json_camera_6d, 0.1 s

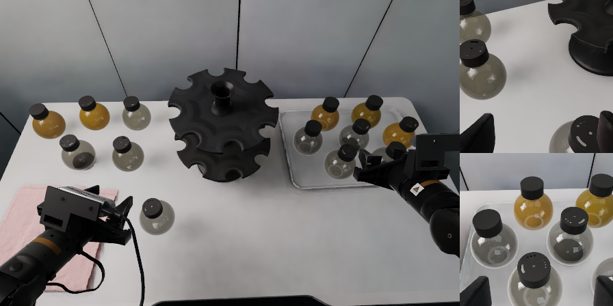R 305 4 583, -4 -44 90, 100 -2 4, 65. L -223 85 540, 26 -41 87, 95 27 -15, 65. Camera 687, 2 -55 -84
{"right": {"position": [0.305, 0.004, 0.583], "rotation": [0.001, -0.899, -0.438, 0.999, -0.017, 0.038], "gripper": 0.065}, "left": {"position": [-0.223, 0.085, 0.540], "rotation": [0.173, -0.869, -0.464, 0.950, 0.271, -0.154], "gripper": 0.065}}

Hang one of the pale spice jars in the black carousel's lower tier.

{"right": {"position": [0.301, 0.001, 0.620], "rotation": [-0.005, -0.895, -0.446, 0.999, -0.023, 0.035], "gripper": 0.064}, "left": {"position": [-0.201, 0.095, 0.557], "rotation": [0.202, -0.854, -0.480, 0.923, 0.329, -0.197], "gripper": 0.064}}
